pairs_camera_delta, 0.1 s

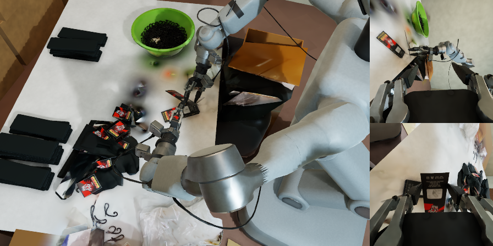R 24 -96 1303, -30 85 43, -71 10 -70, 63. L -9 -47 1054, 29 -67 68, 14 -67 -73, 82. Camera 1192, 1 -51 -86

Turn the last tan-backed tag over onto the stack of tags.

R: position x=+0 y=+5 z=+6 rotation rx=+6.1 ry=-6.2 rz=-4.5 grip=-4 | L: position x=+1 y=+1 z=+1 rotation rx=-0.4 ry=+0.1 rz=+0.3 grip=+1
